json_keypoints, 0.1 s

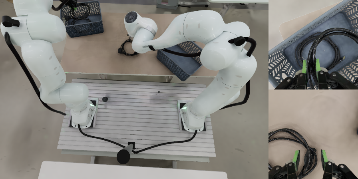R 433 7 58, 21 -15 -97, -57 -82 0, 47. L 692 510 152, 24 -6 -97, -24 -97 0, 19. Camera -232 20 933, 35 1 -94, 4 -100 0
{"right": {"points": [407.0, 25.4, 173.7, 451.6, 34.5, 57.8, 413.4, -20.0, 57.9]}, "left": {"points": [662.5, 517.3, 268.1, 687.1, 491.2, 152.0, 696.7, 529.2, 152.0]}}

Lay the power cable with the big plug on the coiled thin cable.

{"right": {"points": [407.6, 24.3, 151.2, 451.9, 33.6, 35.4, 413.7, -19.9, 35.1]}, "left": {"points": [661.8, 517.6, 235.4, 689.5, 500.8, 119.4, 694.4, 520.2, 119.5]}}
